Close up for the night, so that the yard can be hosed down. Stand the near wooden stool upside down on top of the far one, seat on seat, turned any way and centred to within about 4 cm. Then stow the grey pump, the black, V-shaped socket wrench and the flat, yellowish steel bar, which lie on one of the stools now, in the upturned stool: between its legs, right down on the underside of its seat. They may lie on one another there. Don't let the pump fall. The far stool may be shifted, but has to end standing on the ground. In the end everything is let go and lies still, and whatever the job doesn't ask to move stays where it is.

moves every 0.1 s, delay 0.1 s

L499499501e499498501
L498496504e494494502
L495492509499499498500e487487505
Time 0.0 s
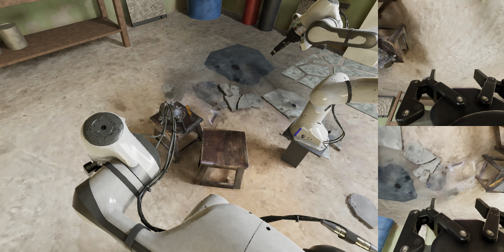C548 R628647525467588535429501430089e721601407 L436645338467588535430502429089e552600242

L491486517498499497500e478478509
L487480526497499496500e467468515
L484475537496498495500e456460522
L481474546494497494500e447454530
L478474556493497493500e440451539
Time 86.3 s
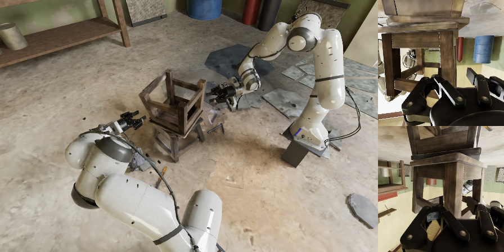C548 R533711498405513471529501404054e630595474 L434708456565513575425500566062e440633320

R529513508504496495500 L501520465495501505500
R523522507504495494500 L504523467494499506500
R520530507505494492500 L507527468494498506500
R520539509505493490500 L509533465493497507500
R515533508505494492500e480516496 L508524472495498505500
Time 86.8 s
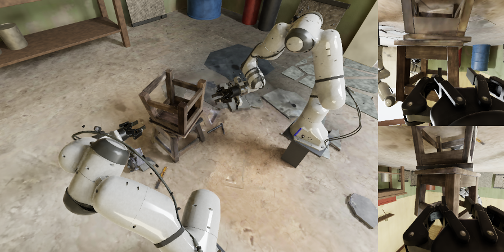C548 R543717502407521470531502405048e629596475 L434718444563521575423503564062e439628315

R513536511505493491500e476520495 L507524471495497505500
R512539511506492490500 L507525471494496505500
R513544512506491489500 L508530468493496506500
R510535511504493491500 L508522474495497505500
R511537513504493491500e476526497 L508522473496497505500
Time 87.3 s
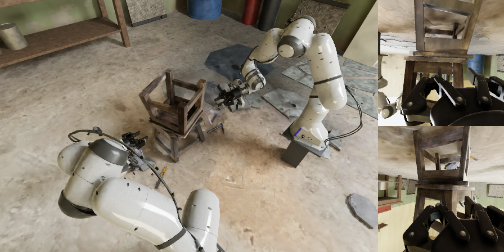C548 R549729506411531468535504407048e623602475 L437730434558531576420506559062e439625312

R513540514505493490500e475529496 L508523472496496505500
R515544515505492489500 L508528468495495506500
R511535510503492491500 L507521475496497505500
R512537512503492491500 L508521474496497504500
R514538514503492490500e477534496 L507522474496496505500
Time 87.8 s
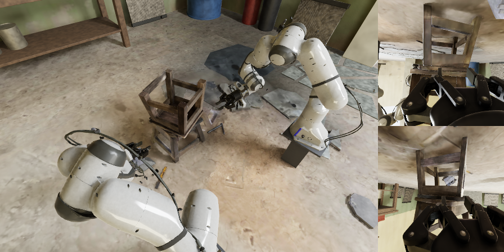C548 R554742510415541466540505408048e616610474 L440741424552539576416506554062e439623310

R516543516503492489500e475538495 L508527470496495505500
R513535512502493490500 L507519477497497504500e497499490
R513538511502492490500 L507520476497497504500e495502487
R514539512502492489500 L506522476498496505500
R516542516503491488500e481541497 L508526474498494505500
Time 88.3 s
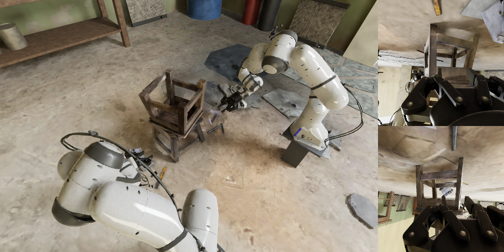C548 R559754515421550463545505411048e610620474 L442751414545548575413507548062e439622307

R513534514502493490500e483536494 L508520482499496503500
R512537513502492490500 L509522483499495503500
R512541511502492489500 L508525483499495504500e486522480
R513546513502492488500 L509530480499494504500e474549449
R511537511501493490500e487540495 L507522487501495503500
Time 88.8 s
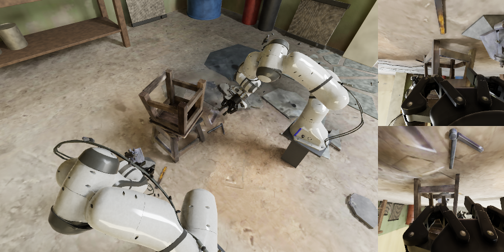C548 R563766519429558461551504414048e605631473 L445761402538556574409505542062e436626301

R508538510501494491500e488541494 L506523489503494502500
R505538508501494492500 L504528489503494503500
R501541506501495492500 L506533488503493503500e488604419
R500533506501496494500 L505525497505494502500
R497528505501498495500e493534491 L505525504505493501500
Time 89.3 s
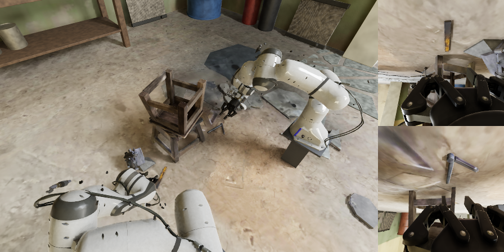C548 R566779520436564458556501417048e602643473 L449773391531563572407503537062e429645281

R495523505501499496500e494530490 L504524509504494501500
R495520503500499497500 L503524510503495502500
R495518502500499497500 L502522510503496502500
R496514503 L499519510503497502500
R497509504e497521489 L497517512503497502500
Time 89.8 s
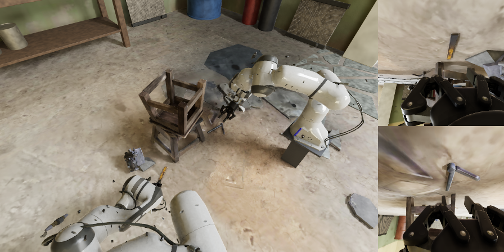C548 R565786520438566457557501418048e600651470 L452781389526563573405502531062e430666269

R498506505e497519488 L495515513503498502500
R499505504 L495515513503498501500
R500505503 L495515513503499501500
R500504503 L496515512503499501500
R499502504e498513491 L497516511
